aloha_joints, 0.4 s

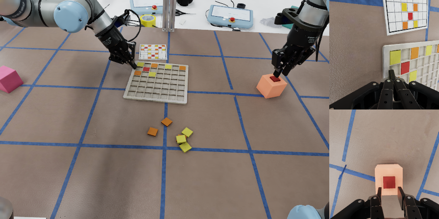R joints 75 -73 108 -126 -89 -31, 563 -384 97, 0 0 -100, 28 -96 0, 32. L joints -87 -130 -89 -54 58 8, 670 129 20, -4 -54 -84, -7 -83 55, 0. Camera 14 7 500, 67 -1 -75, 3 -100 3
[-1.525, -2.273, -1.560, -0.939, 1.005, 0.148, 0.00, 1.301, -1.280, 1.887, -2.192, -1.555, -0.546, 0.37]

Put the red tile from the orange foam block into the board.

[-1.525, -2.276, -1.560, -0.941, 1.007, 0.148, 0.00, 1.306, -1.236, 1.895, -2.252, -1.550, -0.558, 0.37]
